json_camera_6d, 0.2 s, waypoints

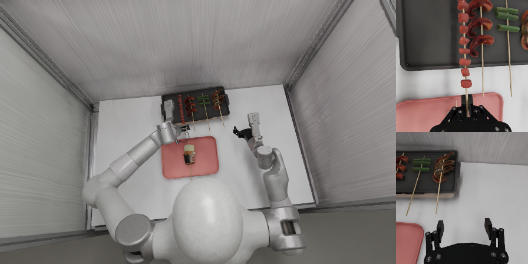R 222 -23 1202, -18 -50 84, 97 -23 8, 71. L -69 -16 1259, 24 -9 97, 92 -28 -26, 3. Camera 1289, -1 -33 -94
{"right": {"position": [0.222, -0.023, 1.202], "rotation": [-0.153, -0.834, -0.531, 0.971, -0.227, 0.077], "gripper": 0.071}, "left": {"position": [-0.069, -0.016, 1.259], "rotation": [-0.294, -0.956, -0.010, 0.924, -0.281, -0.258], "gripper": 0.003}}

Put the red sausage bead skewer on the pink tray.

{"right": {"position": [0.222, -0.023, 1.202], "rotation": [-0.153, -0.834, -0.531, 0.971, -0.227, 0.077], "gripper": 0.071}, "left": {"position": [-0.069, 0.012, 1.249], "rotation": [-0.282, -0.959, -0.013, 0.928, -0.269, -0.257], "gripper": 0.000}}
